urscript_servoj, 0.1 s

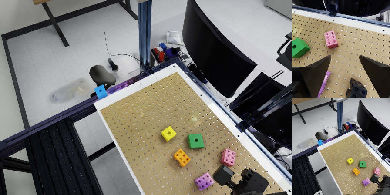R joints -22 116 85 -31 -22 -31, 470 -122 79, 54 18 -82, 27 -96 -4, 74. Camera 163 33 754, 27 43 -86, 84 -54 0
servoj([-0.3862, 2.0252, 1.4829, -0.5492, -0.3832, -0.5496])
rq_move(36)

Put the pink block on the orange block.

servoj([-0.2757, 2.1582, 1.6942, -0.6640, -0.3817, -0.6366])
